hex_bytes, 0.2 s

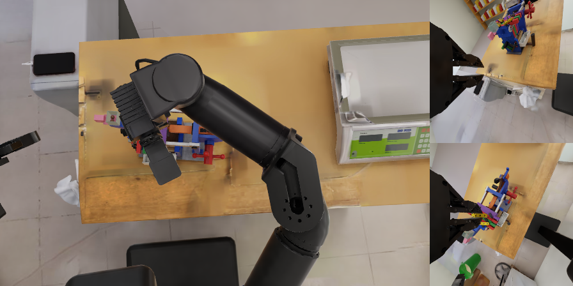R -150 840 216, -8 98 16, -90 0 -44, 12. L -454 893 204, 28 82 51, -90 41 -17, 21. Camera 1113, 0 98 21, 100 0 0

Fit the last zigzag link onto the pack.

7D8834899800800800FFF800800800800800800CC1
